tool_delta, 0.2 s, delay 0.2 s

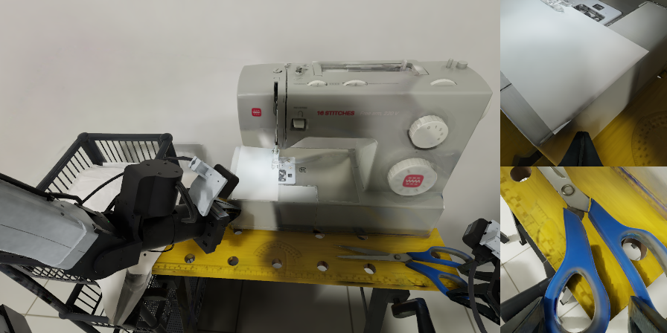R 315 479 233, -50 74 45, 67 0 74, 55. L -54 428 354, 66 50 57, 66 -2 -75, 0. Camera 498, -4 67 75, 100 6 0

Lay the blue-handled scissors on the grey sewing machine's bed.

R497492504502500499501 L504494501502501500500
